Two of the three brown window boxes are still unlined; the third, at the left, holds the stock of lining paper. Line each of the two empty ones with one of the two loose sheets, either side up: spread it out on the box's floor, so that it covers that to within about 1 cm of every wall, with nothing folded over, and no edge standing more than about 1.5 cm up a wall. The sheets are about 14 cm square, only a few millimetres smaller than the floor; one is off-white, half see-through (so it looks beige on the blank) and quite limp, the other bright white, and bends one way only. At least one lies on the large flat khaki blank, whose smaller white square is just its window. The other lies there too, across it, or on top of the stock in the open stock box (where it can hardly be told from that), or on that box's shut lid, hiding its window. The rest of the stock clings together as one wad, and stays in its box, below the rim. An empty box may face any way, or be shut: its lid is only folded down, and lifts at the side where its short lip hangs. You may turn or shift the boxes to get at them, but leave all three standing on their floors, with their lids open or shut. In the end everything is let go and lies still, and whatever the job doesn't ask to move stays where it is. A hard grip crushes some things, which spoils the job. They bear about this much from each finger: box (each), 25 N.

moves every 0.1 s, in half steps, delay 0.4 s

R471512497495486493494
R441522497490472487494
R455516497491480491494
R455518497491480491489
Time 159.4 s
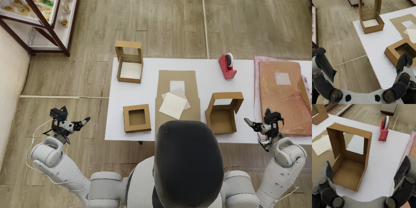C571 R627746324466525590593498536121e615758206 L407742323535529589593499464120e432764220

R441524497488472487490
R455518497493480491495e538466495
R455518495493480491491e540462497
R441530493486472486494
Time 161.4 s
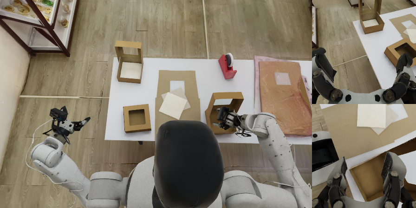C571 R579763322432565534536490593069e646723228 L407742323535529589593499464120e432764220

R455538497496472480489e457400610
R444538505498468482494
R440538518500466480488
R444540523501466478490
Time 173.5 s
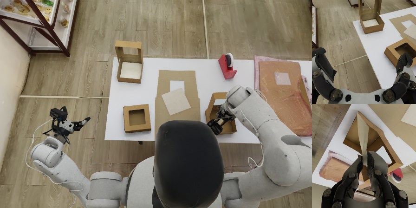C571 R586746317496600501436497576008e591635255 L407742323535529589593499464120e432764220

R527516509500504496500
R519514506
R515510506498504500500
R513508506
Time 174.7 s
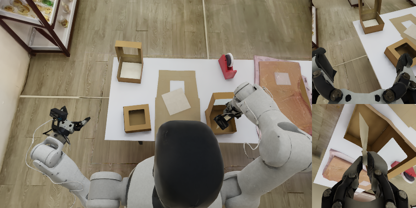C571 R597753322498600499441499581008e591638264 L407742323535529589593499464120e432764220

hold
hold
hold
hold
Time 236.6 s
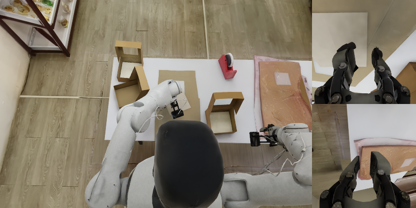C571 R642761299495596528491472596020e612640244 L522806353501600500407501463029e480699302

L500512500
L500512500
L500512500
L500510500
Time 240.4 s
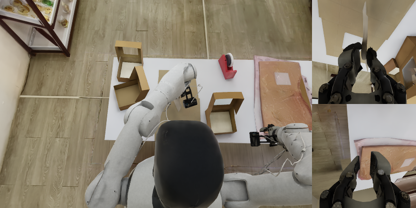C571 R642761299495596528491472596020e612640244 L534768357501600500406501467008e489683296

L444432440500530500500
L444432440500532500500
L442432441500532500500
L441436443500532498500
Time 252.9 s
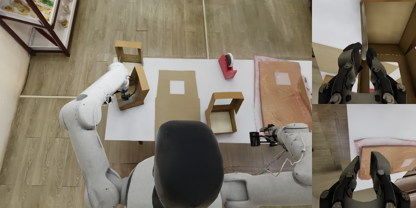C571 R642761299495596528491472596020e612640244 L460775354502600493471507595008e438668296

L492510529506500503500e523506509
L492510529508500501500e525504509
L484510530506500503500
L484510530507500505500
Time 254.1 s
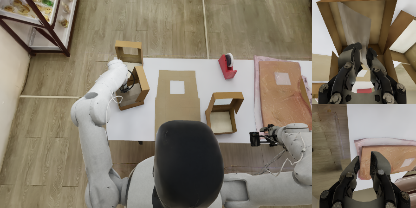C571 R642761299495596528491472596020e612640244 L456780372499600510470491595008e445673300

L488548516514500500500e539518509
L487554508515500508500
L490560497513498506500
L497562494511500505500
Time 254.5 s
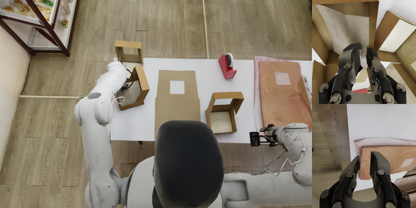C571 R642761299495596528491472596020e612640244 L453785379500598522470479593008e447677302

L497540494e537520506
L497534492502500502500e545520505
L490532501505500505500
L490536499505500505500
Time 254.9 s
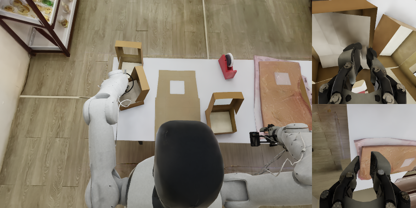C571 R642761299495596528491472596020e612640244 L452794382497594533470467590008e453681303

L498522498
L498516500e522516501
L496516502e524518501
L494516501
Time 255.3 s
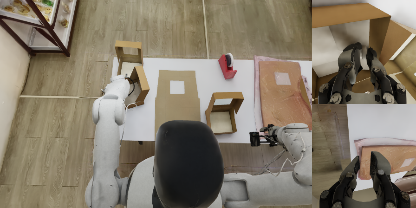C571 R642761299495596528491472596020e612640244 L452802382495593536470464588008e459686305

L494514501502500502500
L496512502
L498514500
L498510500
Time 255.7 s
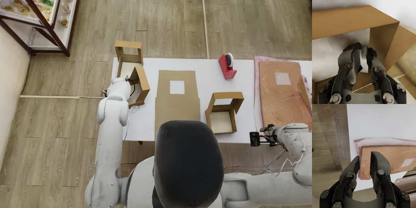C571 R642761299495596528491472596020e612640244 L452805382495593537470463588008e461689305

L498504500500500500509e514506500
L498502498e516502498
L496500497500500502514
L496500497500500502506
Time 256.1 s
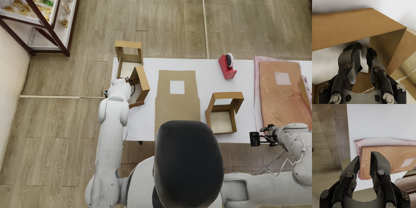C571 R642761299495596528491472596020e612640244 L452808382494592538471462588008e462691305

L498500496
L496496500
L496496500
L496498502
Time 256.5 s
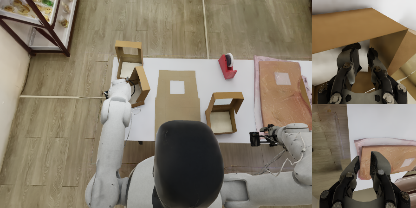C571 R642761299495596528491472596020e612640244 L452808382494592538470462588015e464692305

hold
hold
hold
hold
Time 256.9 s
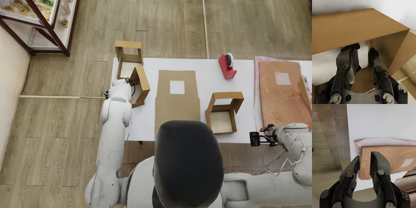C571 R642761299495596528491472596020e612640244 L452808382494592538471462588015e464690305

L501470490500498498500
L504440479498498498500
L507408473487500496504
L512396468477502493500
L492386487483500494512
L479388496491500495510
L462390503498498498518
L455390510500498500513
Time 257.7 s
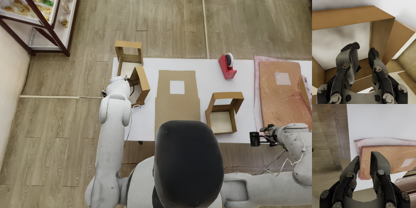C571 R642761299495596528491472596020e612640244 L452793375497596528470472591018e464678302

L471434508500500500508e498470484
L491476507e507492495
hold
hold
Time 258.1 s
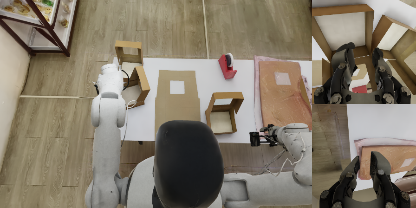C571 R642761299495596528491472596020e612640244 L447774375498597524469477592034e462666298

hold
hold
hold
hold
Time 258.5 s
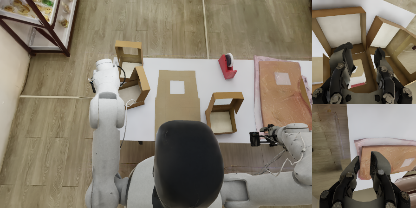C571 R642761299495596528491472596020e612640245 L445768376498597525469476592039e462663297

hold
R479518513494502499500
R459534525490502499500
R443544529490498501500
R460530517492498501500
R460530517492500501494
R455536526492502499494
R445544529490500501494
R462530519492498501500e512520531
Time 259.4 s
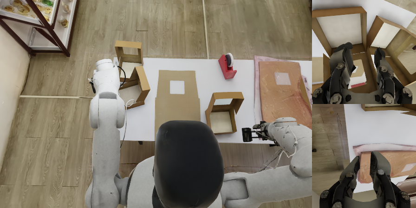C571 R635767304497597523492477597020e613642252 L445768376499597524469476592039e462663297

R464530519492498501495e512522531
R453536528492500499500
R445544531492500499500
R462530519494500501500
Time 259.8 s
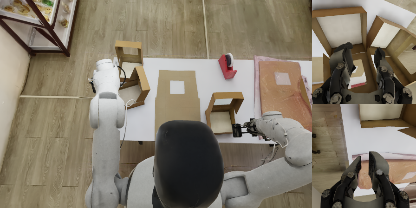C571 R626774309497599516493484598013e613645261 L445768376499597524469476592039e462663297

R464530519492500501500
R457536525490500499500
R447542531490500499500
R464530519494500499500e496528535
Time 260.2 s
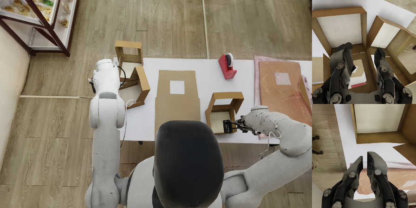C571 R618780314497599512494488599007e613650269 L445768376499597524469476592039e462663297

R471538514496498499495e502534532
R468554516494500501495
R466560516494500501500
R481536510
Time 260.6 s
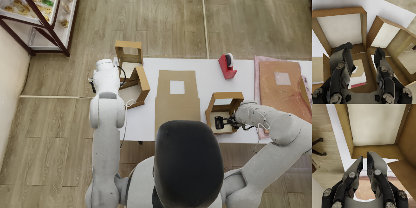C571 R610787319498600506495494600007e610656279 L445768376499597524469476592039e462663297

R494530503
R500534502
R498538498
R498532498
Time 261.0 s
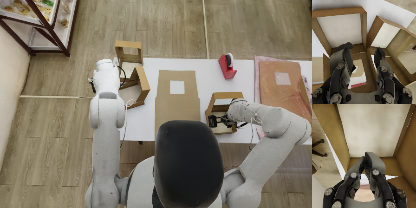C571 R604796322498600503495497600000e609663286 L445768376499597524469476592039e462663297

R500524498e511522507
R500518500e513520504
R498516500
R498514502
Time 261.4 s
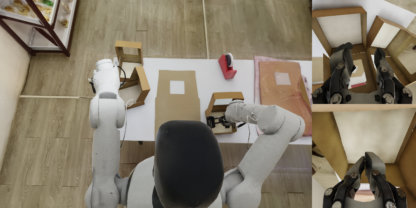C571 R604802322498600503494497600000e608668289 L445768376499597524469476592039e462663297

R500514500
R500514502
R500514500
R498508500
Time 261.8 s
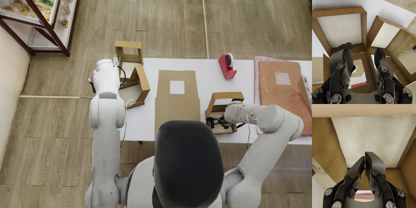C571 R604806322498600503494497600000e610671291 L445768376499597524469476592039e462663297

hold
hold
hold
hold
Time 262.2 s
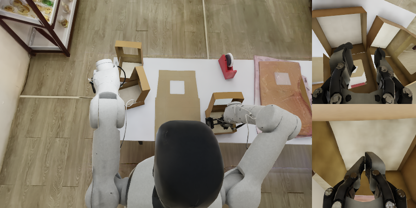C571 R604808322498600503494497600000e610673292 L445768376499597524469476592039e462663297

R500504500
R500506500
R500508500
R500508502
R502510502
R500510502
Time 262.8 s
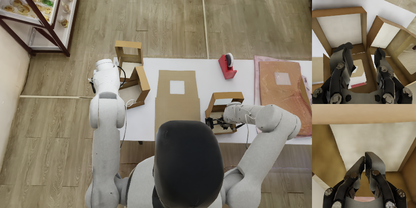C571 R603809322498600503494497600000e610674292 L445768376499597524469476592039e462663297

R500508500
R500508500
R500508500
R498508500
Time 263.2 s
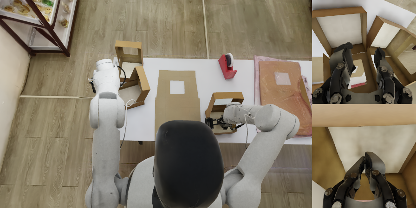C571 R604810323498600503494497600000e610675293 L445768376499597524469476592039e462663297

R498508500
R500500500
R500500500
R500498500
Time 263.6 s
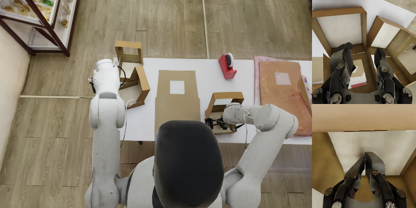C571 R604812323498600503494497600000e610676293 L445768376499597524469476592039e462663297

R500496498
hold
R500498502
R499500506
R499500506
R497500504
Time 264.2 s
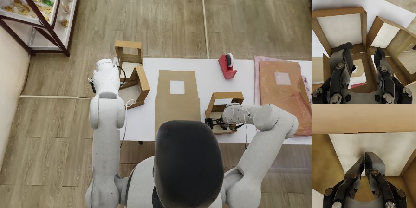C571 R604812322498600503494497600000e610676293 L445768376499597524469476592039e462663297

R497500504
hold
R498484500
R498470498
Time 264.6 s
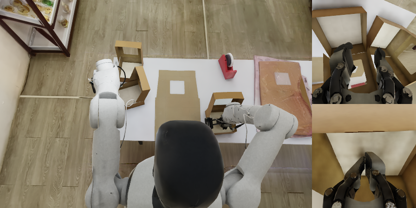C571 R604812323498600503494497600000e610676293 L445768376499597524469476592039e462663297

R500476502
R502490500
hold
hold
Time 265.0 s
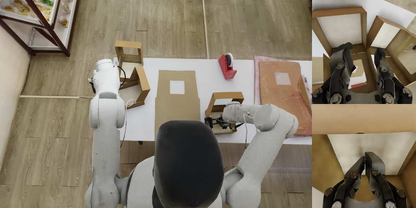C571 R603810324498600503494497600000e609676293 L445768376499597524469476592039e462663297

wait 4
R502464498
R503428496
R503410496502500500507
R504410487502500500507
R503414477502500500521e522440433
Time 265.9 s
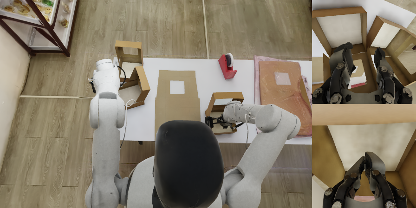C571 R603807323498600502494497600000e609672291 L445768376499597524469476592039e462663297

R504416469502500500519e525444424
R502418464502500502530
R503420461502500500520
R502452480502500500511
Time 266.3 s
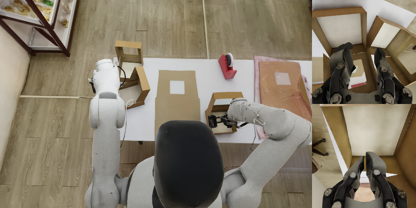C571 R604790320498600502494498600007e610660282 L445768376499597524469476592039e462663297

R500482498e508492481
hold
hold
hold
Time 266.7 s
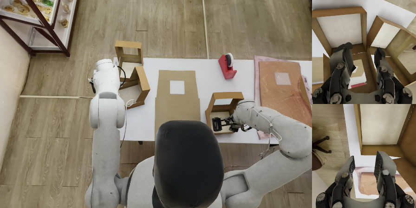C571 R605775313498600502494498600039e613649268 L445768376499597524469476592039e462663297

hold
R498526514500500502494
R499554528500500502494
R502564532500500500488
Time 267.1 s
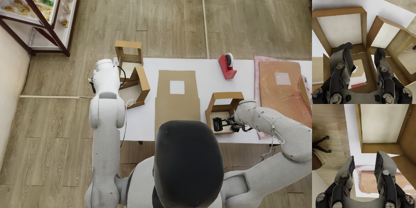C571 R605774313499600503494497600040e614649267 L445768376499597524469476592039e462663297

R501566528500500500488
R501568526500500502488e516558546
R502562520498500502488e517554538
R502562514500500500488
R501562510500500500490
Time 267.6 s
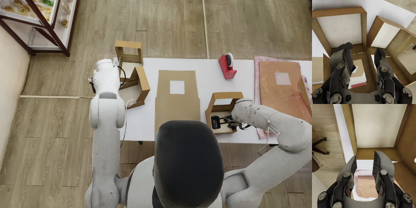C571 R605783318498600504494496600029e615655274 L445768376499597524469476592039e462663297

R500558502498500500493
R500534502500500500495
R500528500
R500528502
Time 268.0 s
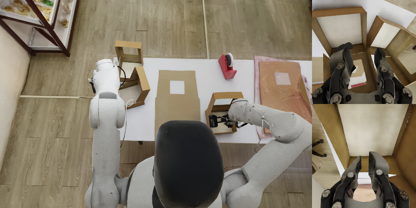C571 R605795322497600504494496600011e617665282 L445768376499597524469476592039e462663297

R502528500
R502524500e511522505
R500520500e510520503
R500516500
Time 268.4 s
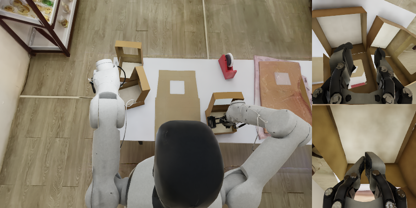C571 R605803323497600504494496600000e617671286 L445768376499597524469476592039e462663297

R500514502
R502514502
R500514500
R500512500
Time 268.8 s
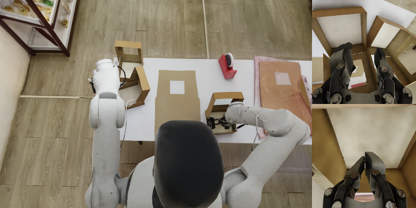C571 R605807322497600504494496600000e618675287 L445768376499597524469476592039e462663297

R500506500
hold
hold
hold
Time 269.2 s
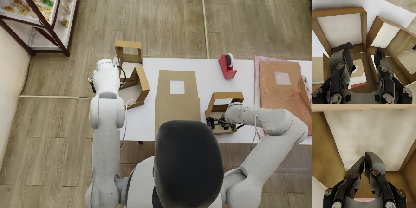C571 R605810322497600504494496600000e618676288 L445768376499597524469476592039e462663297

R502504502
R502506502
R502506502
R500506502
R500508502
R500508500
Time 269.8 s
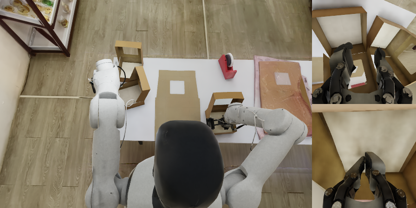C571 R605810323497600504494496600000e618677289 L445768376499597524469476592039e462663297

R502508500498500498500
R502506500
R500500500
hold
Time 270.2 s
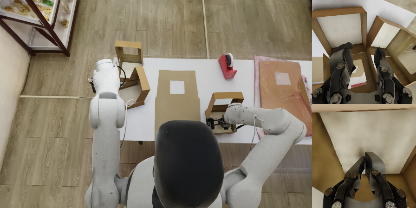C571 R605812323497600504494496600000e617678289 L445768376499597524469476592039e462663297

hold
hold
R498500502
R499500504
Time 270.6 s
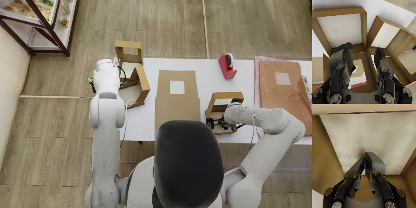C571 R605812323498600503494497600000e617679290 L445768376499597524469476592039e462663297

R497500506
R497502504
hold
hold
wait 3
